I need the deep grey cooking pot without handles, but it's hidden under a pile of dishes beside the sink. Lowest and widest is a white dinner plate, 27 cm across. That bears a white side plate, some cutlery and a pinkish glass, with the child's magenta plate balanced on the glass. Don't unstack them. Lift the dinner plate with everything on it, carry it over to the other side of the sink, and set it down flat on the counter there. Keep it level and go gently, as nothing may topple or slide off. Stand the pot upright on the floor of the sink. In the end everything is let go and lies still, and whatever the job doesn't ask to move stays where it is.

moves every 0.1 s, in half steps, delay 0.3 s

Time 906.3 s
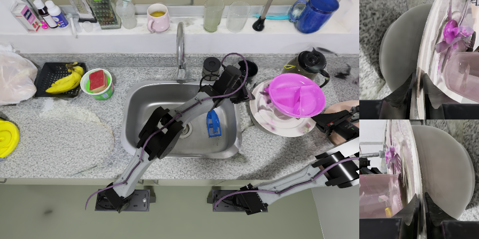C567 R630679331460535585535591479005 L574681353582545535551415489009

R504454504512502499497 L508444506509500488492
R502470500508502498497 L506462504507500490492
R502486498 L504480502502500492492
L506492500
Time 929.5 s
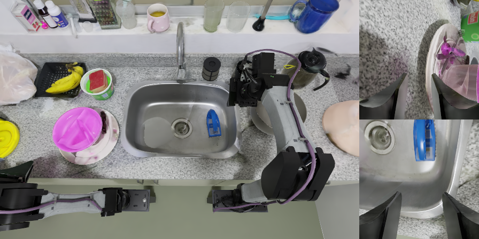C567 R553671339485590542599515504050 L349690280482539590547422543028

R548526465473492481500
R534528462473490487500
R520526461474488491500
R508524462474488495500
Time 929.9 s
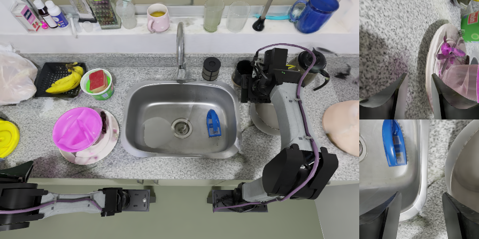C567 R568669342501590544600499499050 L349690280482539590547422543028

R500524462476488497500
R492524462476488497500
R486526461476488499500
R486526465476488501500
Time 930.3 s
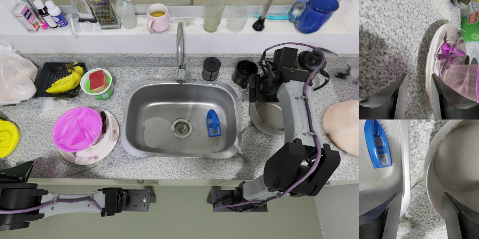C567 R575670343505590543600495498050 L349690280482539590547422543028

R488528467476490501500
R490526467476490501500
R482526465476488503500
R476524465478488503500
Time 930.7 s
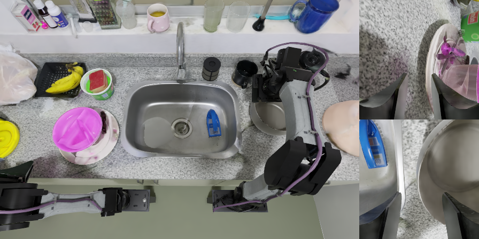C567 R577670343506590542600494499050 L349690280482539590547422543028

R470522462478488503500
R466522462478490503500
R466522462478490503500
R466522462478490503500
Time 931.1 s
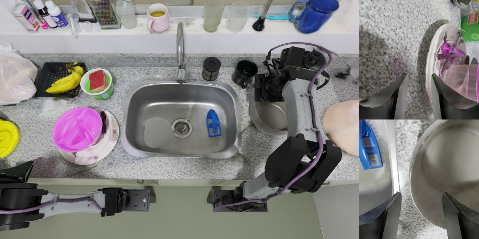C567 R580671344506591542600493499050 L349690280482539590547422543028

R470522462478492503500
R474522465480492503500
R482518469482494503500
R491512474488498501500
R495508482492500502500
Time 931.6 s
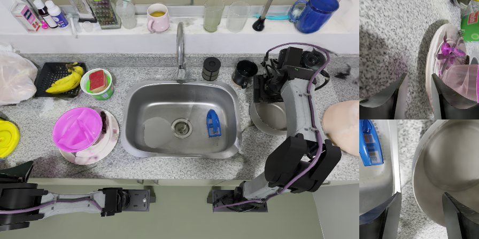C567 R578672342505592539600494501050 L349690280482539590547422543028

R497506490
R498504494
R498504496
hold
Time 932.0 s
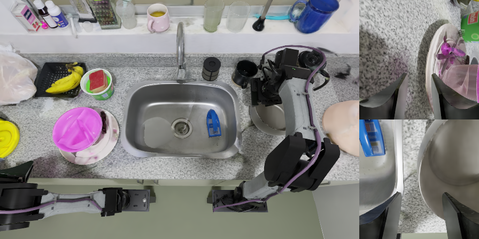C567 R576673340504594534600495504050 L349690280482539590547422543028

hold
hold
hold
hold
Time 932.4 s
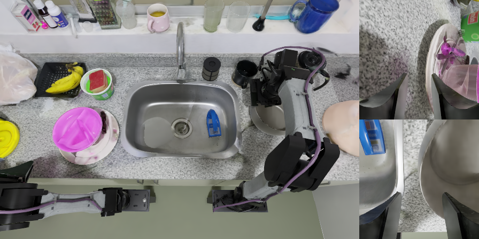C567 R576674339503594533600495504050 L349690280482539590547422543028

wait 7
R502506500498500500500
R504516500
R504534500494496502500
R506550500492494504500
R508558508494494504500
R507562512494494504500
R507554518498494504500
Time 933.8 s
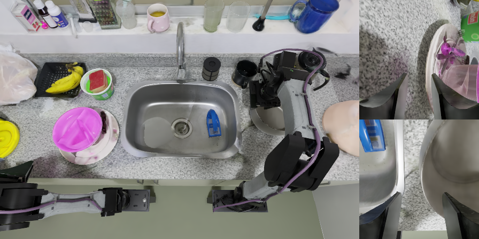C567 R576676337503595531600496504050 L349690280482539590547423543028

R507544522500494504491
R507536522502494504491
R505534520502496504494
R505536518500496504500
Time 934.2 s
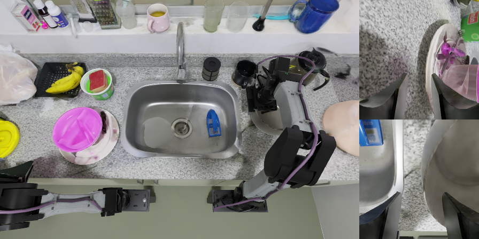C567 R576683336502597525600497507049 L349690280482539590547423543028

R503534516500496506500
R503530518502496506500
R503530516502496506495
R503530516502498506495
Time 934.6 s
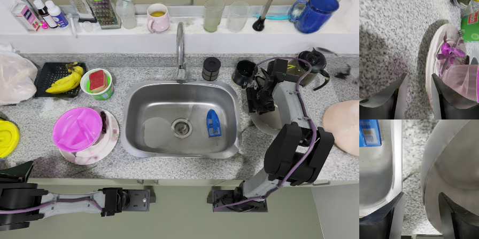C567 R576686336501597524600497508041 L349690280482539590547423543028

R503528516502498506481
R503524514502498506484
R503518514502498506490
R503516514504498506500
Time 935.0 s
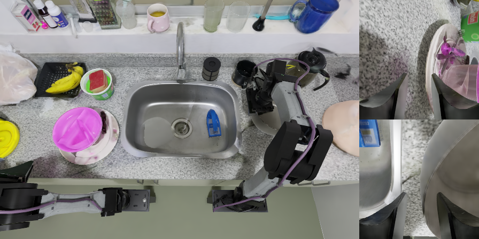C567 R576688336501597523600497509034 L349690280482539590547423543028

R503516514502498506500
R503516514502498506500
R503514512502500504480
R501506512504500502480
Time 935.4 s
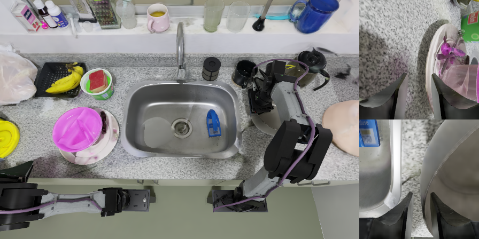C567 R576689337500597523599497510021 L349690280482539590547423543028

R500498508504500502491
R498498502
hold
hold
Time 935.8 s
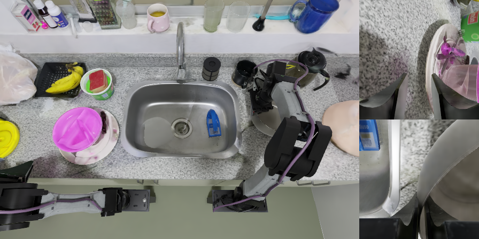C567 R577691338499597524599499510006 L349690280482539590547423543028

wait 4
R498494502
R498488502
R494462500
R488436497
R463414484502488500496
R444402465502478494496
R428416452503474490496
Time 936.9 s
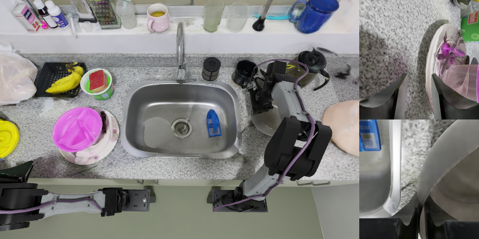C567 R576690339497597524599501510006 L349690280482539590547423543028

R419420450507470488496
R428432454511474487496
R434452452509476486496
R436466453507478486496
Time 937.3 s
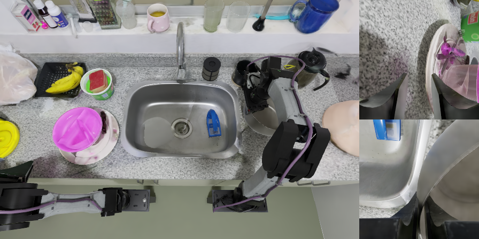C567 R566684335490597520598506519006 L349690280482539590547423543028

R438472455507480486496
R438470459509478486496
R438466461511478487496
R444466465513480487496
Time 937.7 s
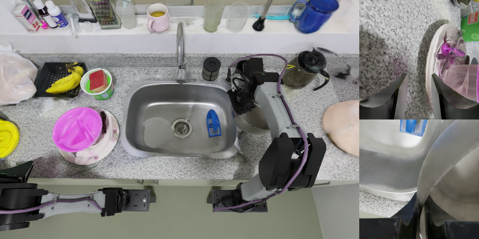C567 R551681330487597520594506534006 L349690280482539590547423543028

R442468467513480487496
R442472469513480487496
R445474471515480487496
R445474471515480487496
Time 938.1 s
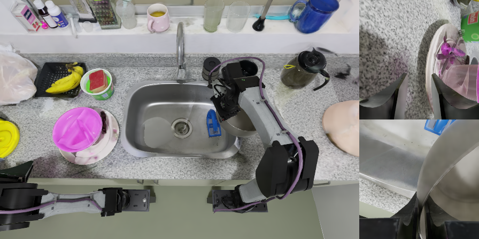C567 R537681325483597516588507547006 L349690280482539590547423543028

R447476475515480487496
R449476481517480489496
R445478487519480489496
R440482493519480489496
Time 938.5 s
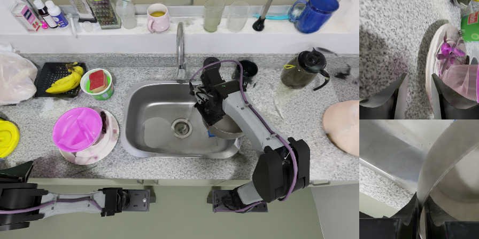C567 R523681319481597512581508559006 L349690280482539590547423543028

R438484499521480489496
R431490514521488491496
R428490526523496491496
R428488534522502493496
